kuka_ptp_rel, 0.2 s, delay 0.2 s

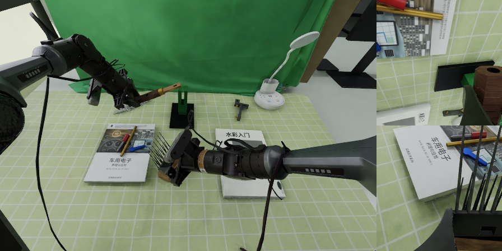R joints 49 107 -51 -39 -19 22, 278 82 73, 36 73 -58, 92 -39 8, 73. L joints -2 112 -98 -24 63 -87, 461 211 143, 26 -40 -88, 96 12 24, 28. Camera 13 38 515, 67 -2 -74, 1 -100 4

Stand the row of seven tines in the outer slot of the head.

R: PTP_REL {A1 0.26, A2 0.55, A3 -0.37, A4 0.76, A5 0.04, A6 -0.59}
R: GRIP(32.6)
L: GRIP(0.0)
